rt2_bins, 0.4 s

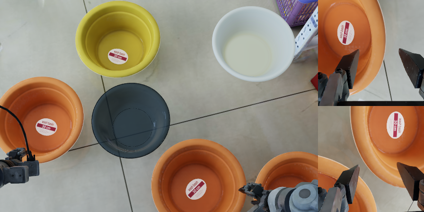R 211 -261 161, 19 31 -93, 66 67 35, 54. L 346 400 158, 33 -13 -94, -94 0 -33, 55. Camera 92 10 1440, 31 -1 -95, -4 -100 0

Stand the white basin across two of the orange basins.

0 166 116 128 128 121 109 116 128 128 128 128 128 128 117
